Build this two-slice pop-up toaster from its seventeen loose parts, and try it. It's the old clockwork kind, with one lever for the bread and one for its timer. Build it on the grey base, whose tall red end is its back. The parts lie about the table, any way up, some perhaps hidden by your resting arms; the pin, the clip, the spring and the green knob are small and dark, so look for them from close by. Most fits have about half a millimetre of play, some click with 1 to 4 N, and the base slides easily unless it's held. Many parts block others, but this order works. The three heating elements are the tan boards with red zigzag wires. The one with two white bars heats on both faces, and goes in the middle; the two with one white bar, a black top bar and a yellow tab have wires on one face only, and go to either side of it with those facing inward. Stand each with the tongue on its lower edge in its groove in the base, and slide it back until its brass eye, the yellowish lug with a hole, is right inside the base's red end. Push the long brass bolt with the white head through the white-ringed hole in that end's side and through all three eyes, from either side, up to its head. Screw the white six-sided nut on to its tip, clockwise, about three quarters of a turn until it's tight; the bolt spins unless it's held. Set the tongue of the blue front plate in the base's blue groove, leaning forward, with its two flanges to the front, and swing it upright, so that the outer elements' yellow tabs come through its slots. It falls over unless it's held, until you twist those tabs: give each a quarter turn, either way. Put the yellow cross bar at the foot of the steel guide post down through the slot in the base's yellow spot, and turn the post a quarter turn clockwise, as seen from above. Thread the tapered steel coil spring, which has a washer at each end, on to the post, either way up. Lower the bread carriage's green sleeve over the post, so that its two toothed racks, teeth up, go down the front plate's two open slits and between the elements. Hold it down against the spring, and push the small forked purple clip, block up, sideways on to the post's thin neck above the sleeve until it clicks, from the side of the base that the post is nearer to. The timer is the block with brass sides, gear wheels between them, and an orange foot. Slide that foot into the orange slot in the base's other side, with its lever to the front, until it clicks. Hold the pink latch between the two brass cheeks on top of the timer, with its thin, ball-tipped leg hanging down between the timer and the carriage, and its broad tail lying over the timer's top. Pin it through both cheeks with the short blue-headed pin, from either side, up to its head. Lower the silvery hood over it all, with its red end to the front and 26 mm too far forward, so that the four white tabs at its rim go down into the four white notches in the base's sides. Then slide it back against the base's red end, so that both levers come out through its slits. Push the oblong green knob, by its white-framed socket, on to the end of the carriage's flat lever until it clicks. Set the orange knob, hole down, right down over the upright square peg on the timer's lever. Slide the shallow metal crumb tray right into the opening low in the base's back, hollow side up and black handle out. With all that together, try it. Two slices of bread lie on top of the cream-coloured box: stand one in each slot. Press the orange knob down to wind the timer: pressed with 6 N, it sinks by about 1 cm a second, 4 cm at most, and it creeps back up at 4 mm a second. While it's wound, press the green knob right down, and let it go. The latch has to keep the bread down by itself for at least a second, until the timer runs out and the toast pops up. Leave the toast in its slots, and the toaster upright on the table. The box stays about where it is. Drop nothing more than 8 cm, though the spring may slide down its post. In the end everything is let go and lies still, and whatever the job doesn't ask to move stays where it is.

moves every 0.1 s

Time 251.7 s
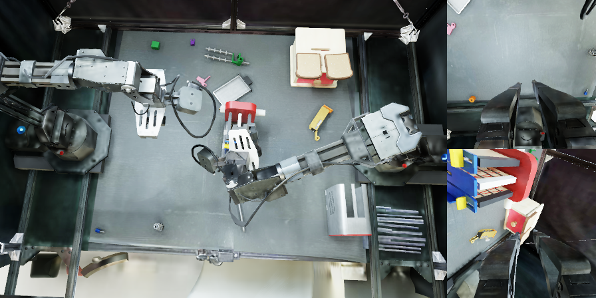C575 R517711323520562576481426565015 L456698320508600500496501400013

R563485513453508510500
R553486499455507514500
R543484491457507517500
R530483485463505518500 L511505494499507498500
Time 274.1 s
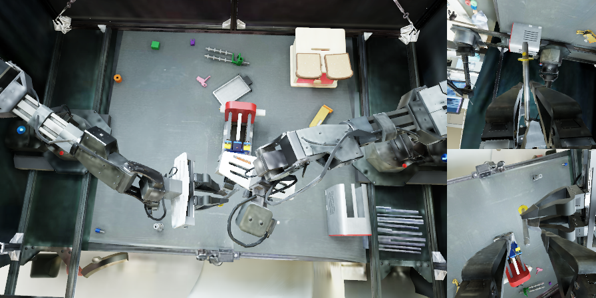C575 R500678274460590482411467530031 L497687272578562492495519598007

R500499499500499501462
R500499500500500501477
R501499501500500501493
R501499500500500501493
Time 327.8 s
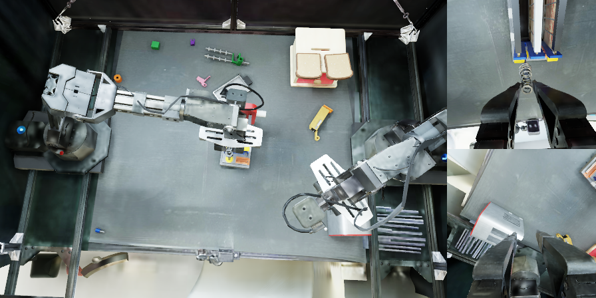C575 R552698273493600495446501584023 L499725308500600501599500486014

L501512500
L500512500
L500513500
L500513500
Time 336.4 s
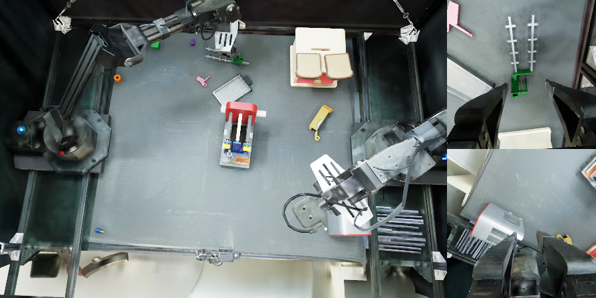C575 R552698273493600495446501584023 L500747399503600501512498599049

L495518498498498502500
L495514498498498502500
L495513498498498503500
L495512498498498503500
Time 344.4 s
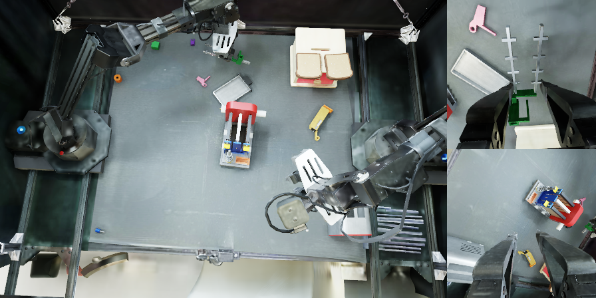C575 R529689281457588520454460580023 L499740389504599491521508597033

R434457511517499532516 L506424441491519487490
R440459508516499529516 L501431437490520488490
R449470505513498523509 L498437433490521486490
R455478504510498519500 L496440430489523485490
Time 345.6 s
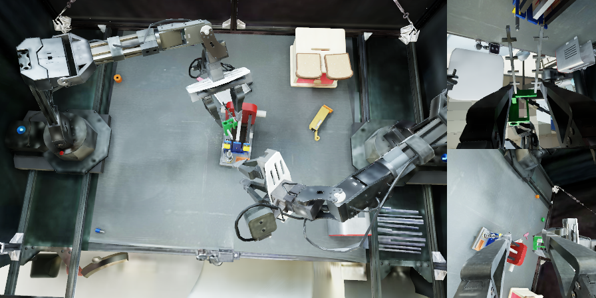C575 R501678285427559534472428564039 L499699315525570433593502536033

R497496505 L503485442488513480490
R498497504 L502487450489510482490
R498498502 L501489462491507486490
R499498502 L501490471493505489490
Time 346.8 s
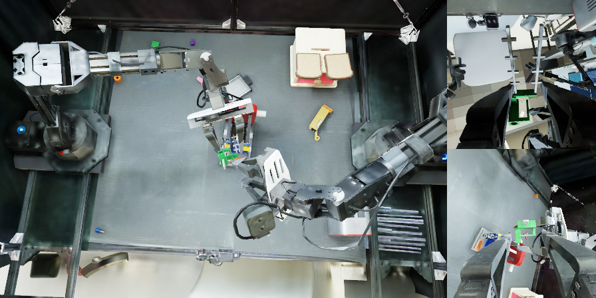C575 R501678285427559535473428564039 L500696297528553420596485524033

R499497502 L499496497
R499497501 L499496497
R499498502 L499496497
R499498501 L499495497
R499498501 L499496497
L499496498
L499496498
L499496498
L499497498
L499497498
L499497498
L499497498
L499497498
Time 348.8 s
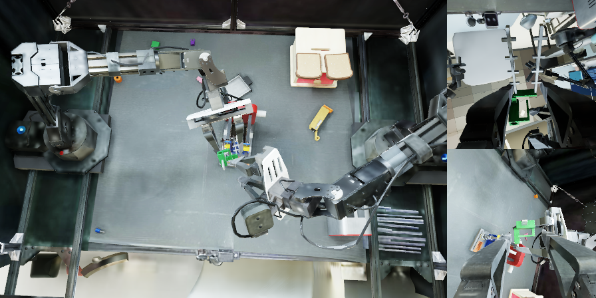C575 R500677286427559535473429565039 L500695296528553420596484523033

R493504502
R496504502
R496504502
R495505502
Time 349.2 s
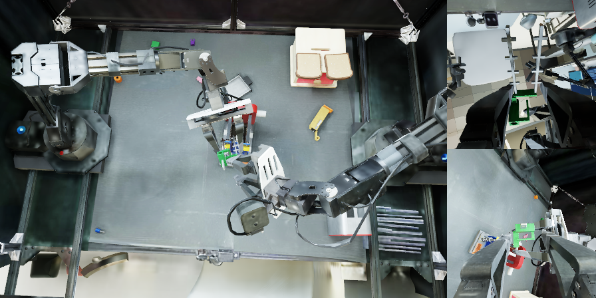C575 R498678287427559534474429565039 L500695296528553420596484523033

R496506501
R496506502
R495506502
R496506502
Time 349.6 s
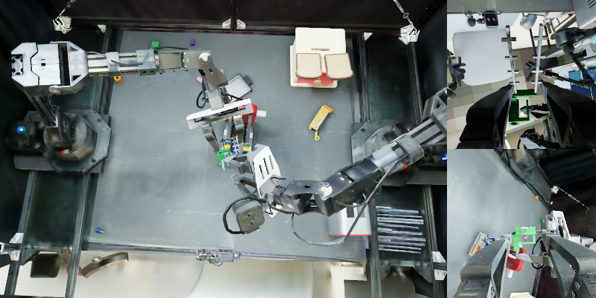C575 R496679287427559534473429565039 L500695296528553420596484523033

R498504502
R500503501
R500503500
R501503500
R501503500
hold
R501502500
R501503500
R501502500
R501502500
R501502500
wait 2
R501502500
R501502500
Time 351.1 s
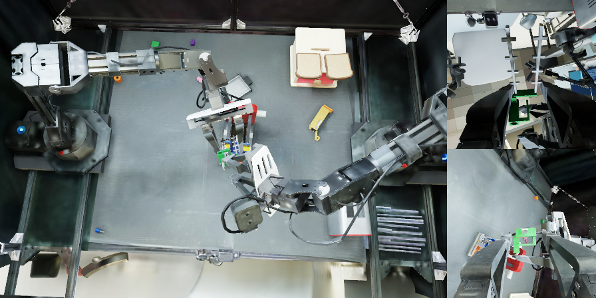C575 R496680288427559534473429565039 L500695296528553420596484523033

hold
hold
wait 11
R499501501
R498501502500500499500
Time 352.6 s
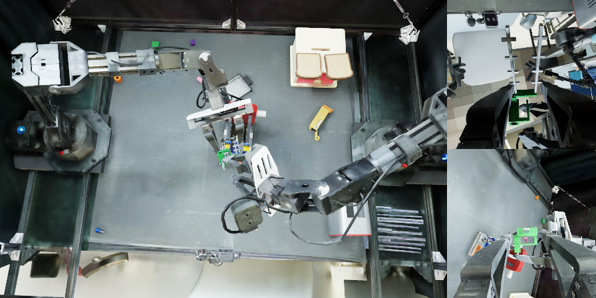C575 R496681288427559534472429564039 L500695296528553420596484523033

R496503503
R494503503
R494502502
R493501501
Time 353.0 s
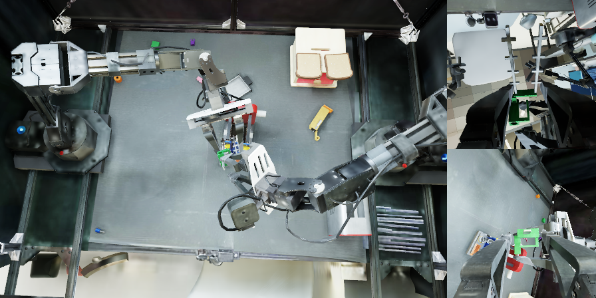C575 R495682289428560535471429564039 L500695296528553420596484523033

R494501501
R494500502
R496499500
R497499500
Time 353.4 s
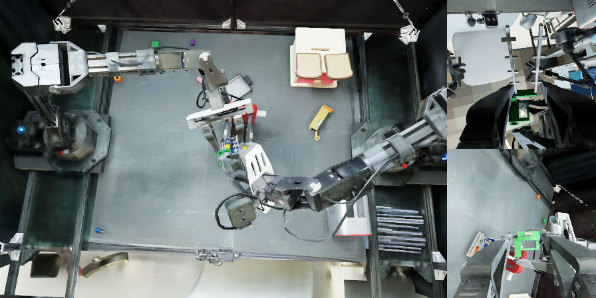C575 R494683290428560535471429564039 L500695296528553420596484523033

R498498499
R498498499
R498498499
R498498499
R498498499
R498497499
R499497500
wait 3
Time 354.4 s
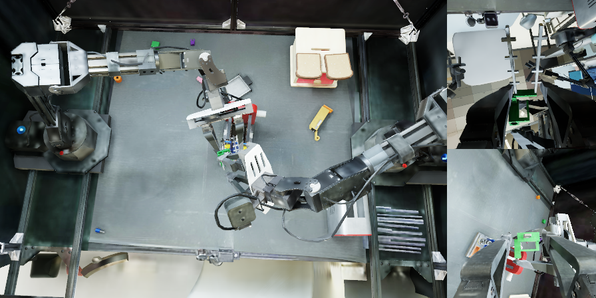C575 R493683289428560534471429564039 L500695296528553420596484523033

R499499500500500501461
R499499500500500501461
R499500500500500500475
R500500500500501500491
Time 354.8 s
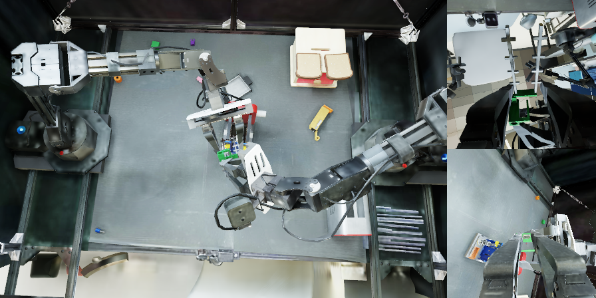C575 R493683289427560534472429564010 L500695296528553420596484523033

R500500500500501500491
R500500500500500500491
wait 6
L500500499500500500514
L500501500500500500512
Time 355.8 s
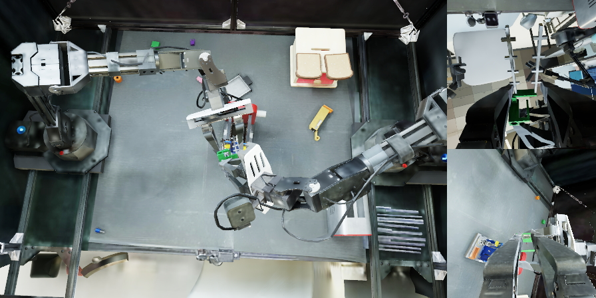C575 R493683289427560534472429564010 L500695296528553420596484523039

L500501500500500500510
hold
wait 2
L499496508
L499491516501499500500
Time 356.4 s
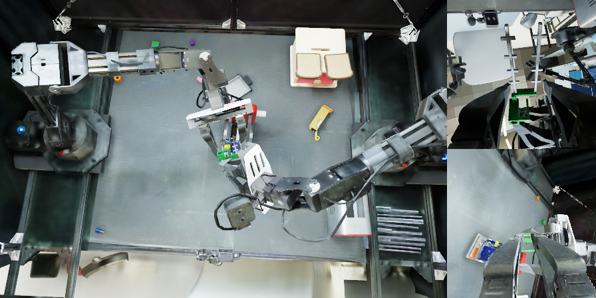C575 R493683289427560534472429564010 L500694297528552420596484523044

L498489519
L497489519
L496490517
L495490516
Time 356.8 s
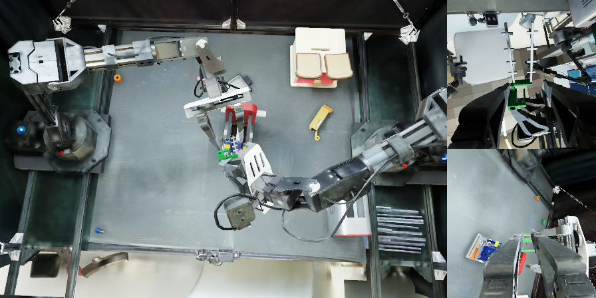C575 R493683289427560534472429564010 L499691302529553420596483523044

R501511507504504499491 L494500522507499503500
R501522513509508497491 L492510528515498506500
R502539523519514497491 L492522546523495509500
R503549528527517497491 L492528561528493510500
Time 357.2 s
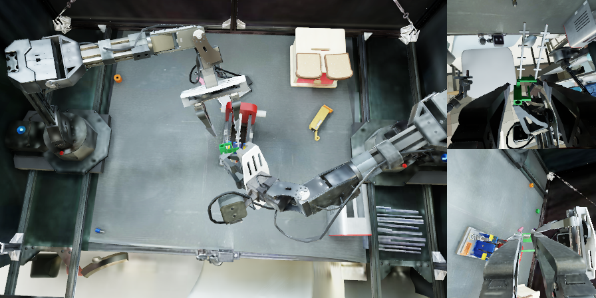C575 R493691296434555551478421558010 L496696313526569432596486523044

R505550527533517501491 L491534572530490511500
R506546523537515505491 L490538576531489511500
R505539512536508509491 L488541575530491510489
R504533505534504511491 L486543573529492509489
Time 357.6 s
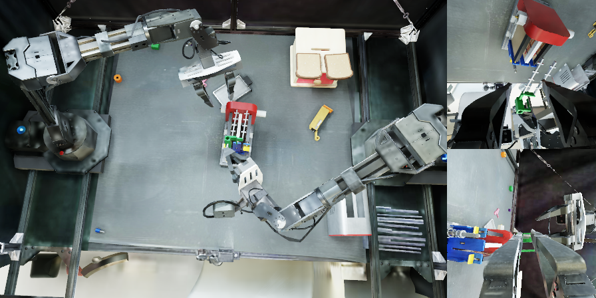C575 R495707305443525578492404525010 L493707338524590464595486529037

R502530497526499510491 L481547572527495509494
R503529493520497508491 L476552570526497510500
R503524493513497505491 L471554569526500512500
R503519494508498503491 L468555568526502513500
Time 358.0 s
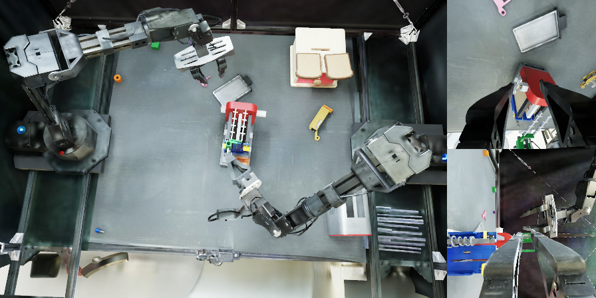C575 R495717305441504580500400505010 L487722361517598495595485529034

R502511496505498501491 L465551568526505513500
R502504496503499500491 L463548569527507514500
R503501496 L462542571527510514500
R503500497 L462538570528512515500
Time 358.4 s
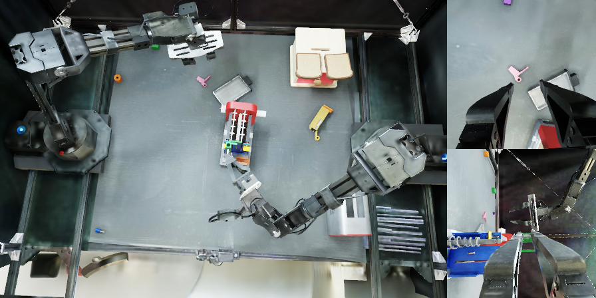C575 R495718304440502580500400503010 L476735384506596526598489517034

R503500497 L467534566525512514500
R503500497 L474532560521511512500
R503500497 L481534547514508509500
R503500497 L486535536509506507500
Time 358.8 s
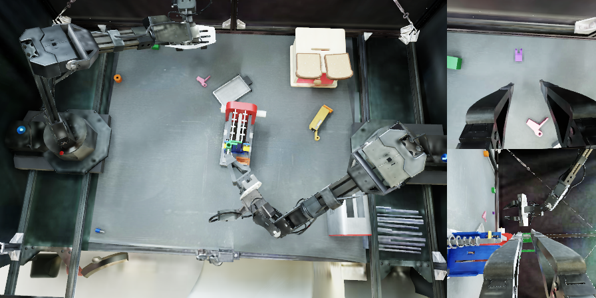C575 R496718304440502580500400503010 L470743402501589546600496505034

R502501497 L490532524505504505500
R501501497 L492528516502503504500
L493520509501502503500
L493513505500501503500
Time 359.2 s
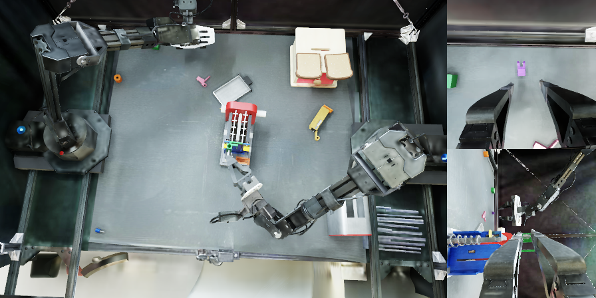C575 R496718304440501580500400502010 L469750408501587550600498502034

L494510502500500503500
L494509502500500503500
L495508502500501503500
L495507502500501503500
L495507502
L495507502
L495507502
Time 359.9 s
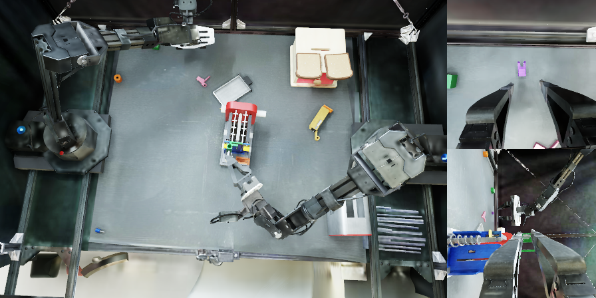C575 R496718304440501580500400501010 L469750408501587550600498502034

L495507502
L496505502
L497503502
L498503501
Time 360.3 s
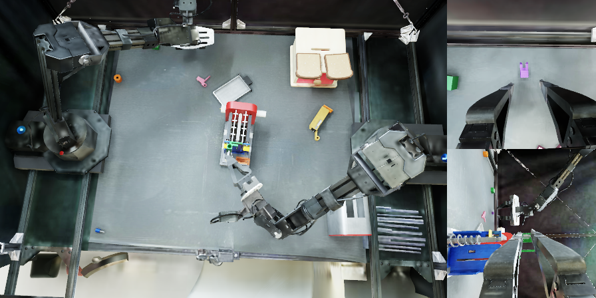C575 R496718304440501580500400501010 L468752409499587550600500502034

L498502500
L498501500
L498501500
hold
L498502500
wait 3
L500503501
L499505501
L499505502
L499506503
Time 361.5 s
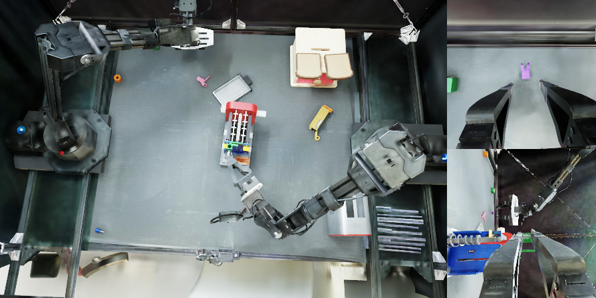C575 R496718304440501580500400501010 L467753409499587550600500501034

L500505503
L499505503
L501505503
L502504503
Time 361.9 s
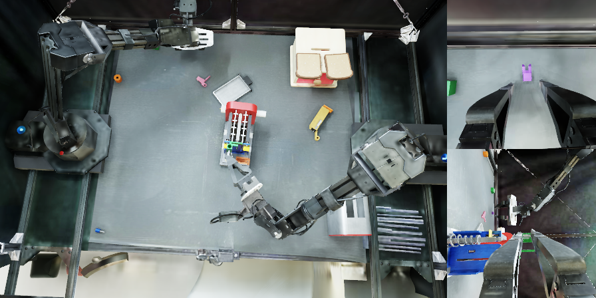C575 R496718304440501580500400501010 L467755410499587550600501501034

L501502502
L501500502
L502499502
L502499501
L502499502
L502498502
L502499501
L502498502
L502498501
L502498502
L502498502
L503498501
L502498502
L502498502
L503498501
L503498501
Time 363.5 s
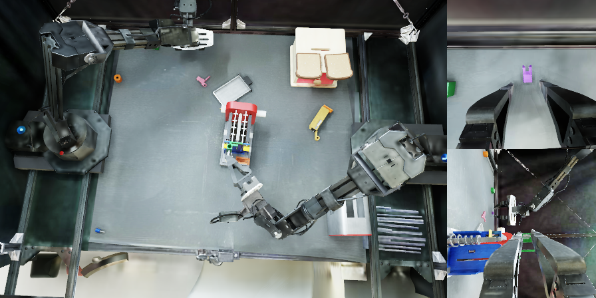C575 R496718304440501580500400501010 L467756410499587550600501501034

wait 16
L500501501
L500503502
L500505503
L499506503
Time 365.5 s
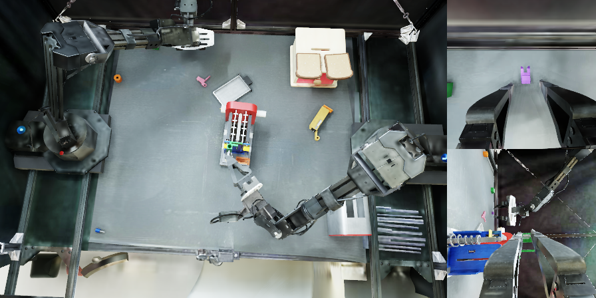C575 R496718304440501580500400501010 L468757411499587550600500501034

L499506504
L498506505
L498506504
L498505504
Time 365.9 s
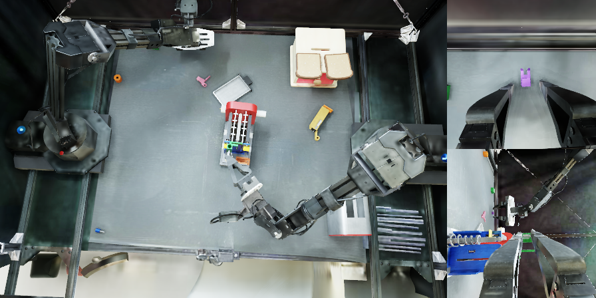C575 R496718304440501580500400501010 L468758412499587550600500501034

L498504503
L499502502
L498502502
L499502501
L499502501
L499502501
hold
L498502502
hold
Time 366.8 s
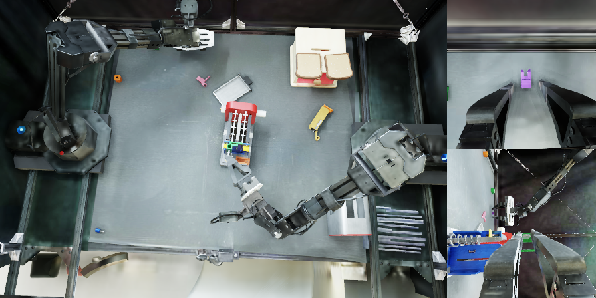C575 R496718304440501580500400501010 L467759412499587550600501501034

hold
hold
L500500500501500501466
L500499500501500500466
L500500499500500500480
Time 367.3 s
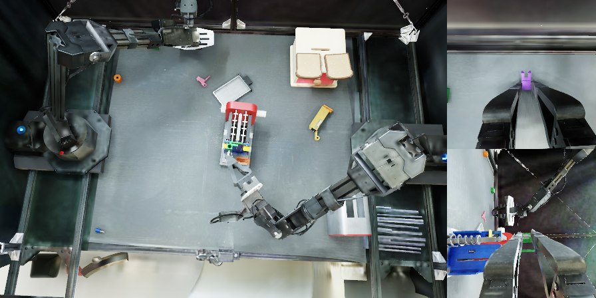C575 R496718304440501580500400501010 L467759413499586551600501501011

L500501498500500500489
L500501498499500501490
L499501498499500501490
hold
hold
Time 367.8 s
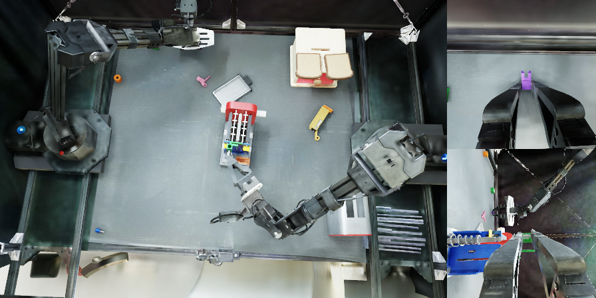C575 R496718304440501580500400501010 L467759413499586550600500502011

hold
hold
hold
hold
L501487497500502500490
